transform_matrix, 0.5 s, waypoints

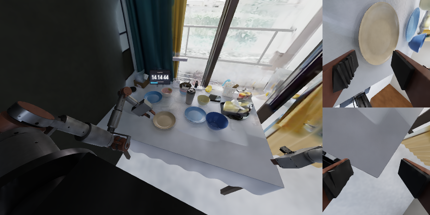R 583 -454 167, 30 0 -95, 60 -77 19, 72. L 650 342 95, 25 -60 -76, 29 -71 65, 50. Base. Head 23 45. Camera 144 29 766, 65 29 -71, 39 -92 -1
right matrix: 0.738 0.603 0.302 0.583 0.634 -0.773 -0.005 -0.454 0.230 0.195 -0.953 0.167; gripper: 0.072
left matrix: 0.924 0.290 0.249 0.650 0.382 -0.706 -0.596 0.342 0.003 0.646 -0.764 0.095; gripper: 0.050
base: 0.000 0.000 0.000
head: 0.398 0.788

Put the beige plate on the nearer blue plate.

right matrix: 0.737 0.604 0.303 0.583 0.635 -0.773 -0.006 -0.454 0.230 0.196 -0.953 0.167
left matrix: 0.923 0.293 0.248 0.650 0.384 -0.706 -0.595 0.343 0.000 0.645 -0.764 0.090; gripper: 0.022
